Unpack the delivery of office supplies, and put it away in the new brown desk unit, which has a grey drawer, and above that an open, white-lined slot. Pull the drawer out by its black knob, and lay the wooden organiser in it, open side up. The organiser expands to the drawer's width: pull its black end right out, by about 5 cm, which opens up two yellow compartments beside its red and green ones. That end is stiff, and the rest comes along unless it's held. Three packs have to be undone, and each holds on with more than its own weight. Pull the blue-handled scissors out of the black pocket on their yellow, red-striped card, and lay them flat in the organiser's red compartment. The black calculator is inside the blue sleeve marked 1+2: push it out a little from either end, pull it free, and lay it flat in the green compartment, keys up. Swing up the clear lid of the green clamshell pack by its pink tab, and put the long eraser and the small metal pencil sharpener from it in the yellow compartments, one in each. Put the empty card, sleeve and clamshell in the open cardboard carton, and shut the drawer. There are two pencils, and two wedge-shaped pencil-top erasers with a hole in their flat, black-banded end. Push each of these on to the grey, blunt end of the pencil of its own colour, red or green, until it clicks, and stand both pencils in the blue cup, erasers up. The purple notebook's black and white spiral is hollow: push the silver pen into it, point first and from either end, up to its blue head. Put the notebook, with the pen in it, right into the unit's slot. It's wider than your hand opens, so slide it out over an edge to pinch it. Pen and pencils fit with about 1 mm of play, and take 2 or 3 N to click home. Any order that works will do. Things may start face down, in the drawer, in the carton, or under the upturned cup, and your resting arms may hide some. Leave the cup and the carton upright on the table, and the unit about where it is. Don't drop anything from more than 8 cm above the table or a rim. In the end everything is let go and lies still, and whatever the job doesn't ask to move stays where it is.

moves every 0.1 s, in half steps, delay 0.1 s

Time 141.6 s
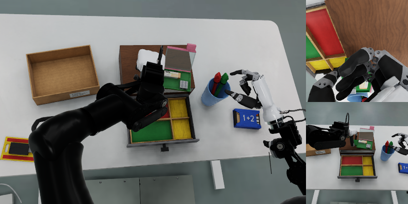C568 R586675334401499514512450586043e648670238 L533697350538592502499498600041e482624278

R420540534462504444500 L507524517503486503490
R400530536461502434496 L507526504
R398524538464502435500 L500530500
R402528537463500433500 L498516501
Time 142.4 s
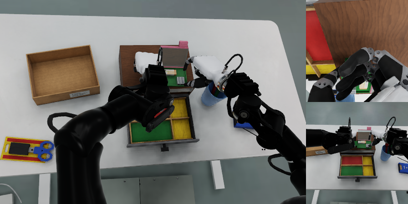C568 R558695346436577496495502600043e627659270 L534701351538592504495497600041e489624279

R490504503
hold
hold
hold
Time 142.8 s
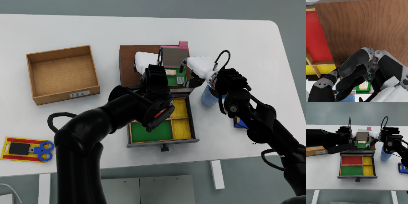C568 R557696346438578495495503600043e622657273 L534701351538593504495497600041e489624279

R501508504499496498500
R500516506499494498500
R504516505501496498500
R503514503
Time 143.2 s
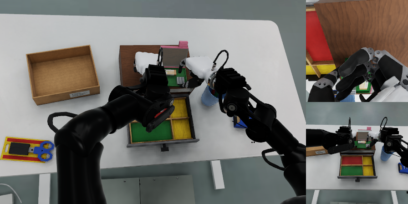C568 R556698347438579493492503600043e622657273 L534701351538593504495497600041e489624279

R503516503
R502518501
R500512500
R500506500
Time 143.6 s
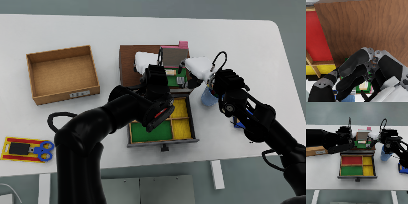C568 R557701347439579493492503600043e622658273 L534701351538593504495497600041e489624279

hold
R502506499500498500482
R500508500500498500482
R504506501500500500494
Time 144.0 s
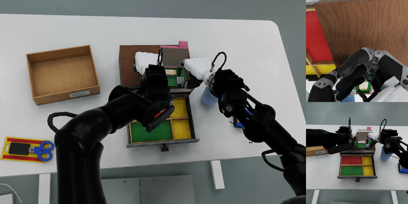C568 R557701347438578493492503600026e622658272 L534701351538593504495497600041e489624279

R502504499
R502502499499500498476
R500500500499500498476
R500500500500500500481
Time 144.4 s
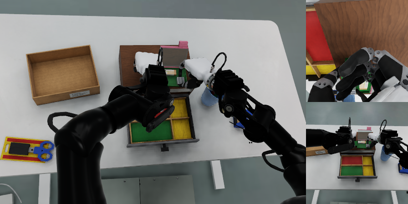C568 R557702347438578493492503600024e623657272 L534701351538593504495497600041e489624279

R502502499500500500481
R502502499500500500481
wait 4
R508474498
R516448498
R519444472500490500490
R519450447502482499490
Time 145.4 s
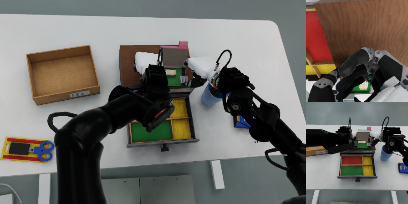C568 R559693342439579489486503599024e628657271 L534701351538593504495497600041e489624279

R517484425500482500490
R511510412500484500490
R505532405498486501490
R502538408498486501490
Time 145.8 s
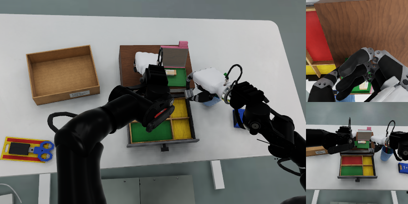C568 R561694327440578483476503597024e636659265 L534701351538593504495497600041e489624279

R502550415500484500490
R501558419500482500490
R503568443498486499490
R502572468498490499490
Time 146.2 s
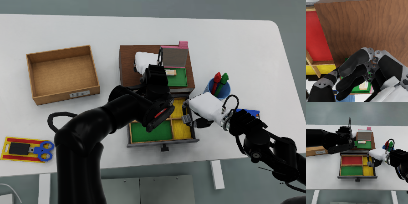C568 R561707311443579476463503593024e643664257 L534701351538593504495497600041e489624279

R503544487
R503514495
hold
hold
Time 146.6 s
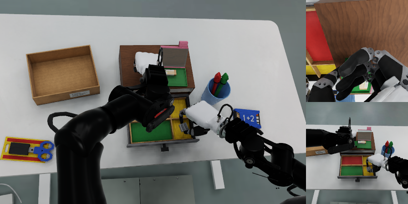C568 R561711310444579474463503593024e644664255 L534701351538593504495497600041e489624279

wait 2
R501510502
R501520502500498500490
R499524498
R498518499
R497516497
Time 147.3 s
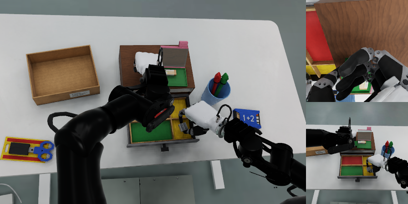C568 R561715310444579474462503592024e643665254 L534701351538593504495497600041e489624279

R497516497
R499516496e494514487
R499514496e494516487
R499510496
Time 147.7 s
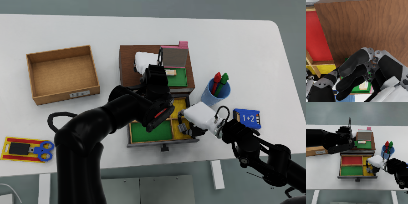C568 R561717310444579474462503592024e642666253 L534701351538593504495497600041e489624279

R499504498
R498502499500500500519
R498500499500500500519
R499500498500500500515
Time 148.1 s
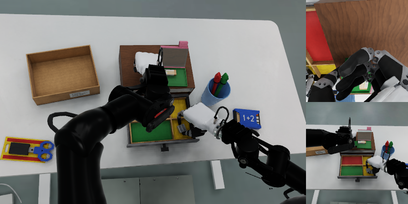C568 R561717310444579474462503592031e642667253 L534701351538593504495497600041e489624279

R500500500500500500505
R500500500
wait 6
R499468502
R497434505500502500500
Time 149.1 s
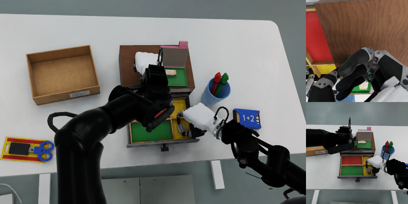C568 R561716309444579473462505592033e641667254 L534701351538593504495497600041e489624279

R487412537502510501500
R479412562502514501500
R468422581502514501500
R465436592502512501500
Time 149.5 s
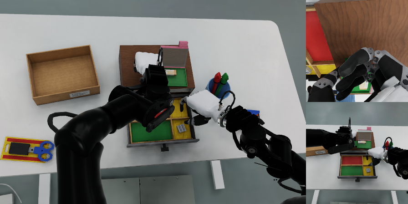C568 R557698323442579480471504596033e634663263 L534701351538593504495497600041e489624279

R463446599502512501505
R463450601502512501505
R459466600501512502505
R460478606500514500500
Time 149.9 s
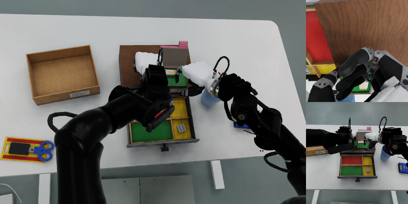C568 R551691342440578485480503598035e622657272 L534701351538593504495497600041e489624279

R469518577500514500500
R478548548502512499500
R490542517498506499500e476494504
R495512504e495490505
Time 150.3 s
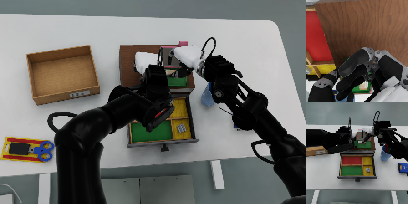C568 R547697353439578490488503599036e612652277 L534701351538593504495497600041e489624279

R499496502
hold
hold
hold
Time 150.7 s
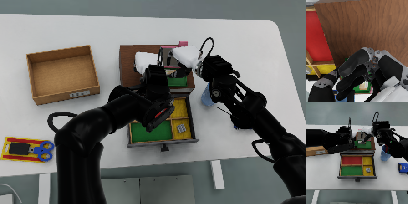C568 R547696353439578490488503599036e611652277 L534701351538593504495497600041e489624279

hold
R500508500
R500516500
R501518498
R501518498
R499518498
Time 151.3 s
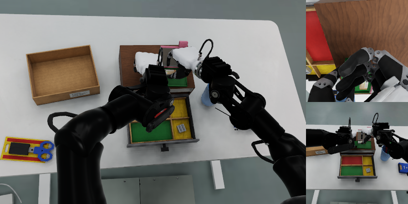C568 R547699353439578490488503599036e611652277 L534701351538593504495497600041e489624279

R499518498
R499512498
R499506498
R499506498500500500492
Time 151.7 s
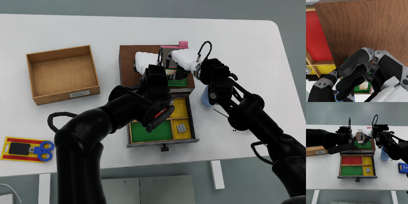C568 R547701353439578490488503599036e611652277 L534701351538593504495497600041e489624279

R500508500500500500492e505492505
R499508498500500500485e505490505
R504508499501500498488
R502502501
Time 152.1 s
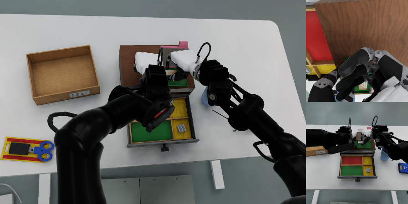C568 R546702353439579491488502599021e611652277 L534701351538593504495497600041e489624279

hold
R502502499500500500481
R502502499500500500481
R500502500500500500486
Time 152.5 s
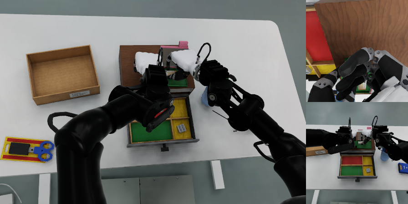C568 R547702353439579491488502599018e613651277 L534701351538593504495497600041e489624279

R500502500500500500486
R500502500500500500486
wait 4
R522482498
R545462498
R559448503 L471496500
R556448501 L443490497
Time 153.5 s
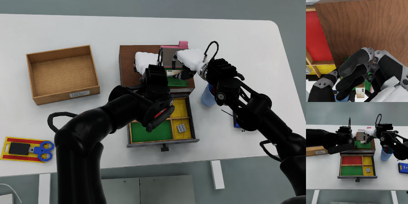C568 R554696352439579490487503599018e619651277 L533701351538592504496498600041e486623279

R547450475 L419482501
R538452448500498500490 L416474504504496499490e449456489
R514494424500494500490 L406464507506494498490e446448484
R502532415502496499490 L406448513510492499490
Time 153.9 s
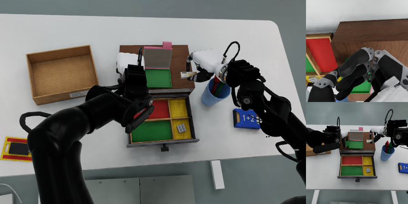C568 R561689343439579490486502599018e629654272 L517699349537593504495498600041e476617276

R491568413500494500490 L394454514510492499490
R488578426e511562447 L392464513508492500490
R491586451 L387472512506492500490
R490586470497498503490e503528472 L389478511506494500490
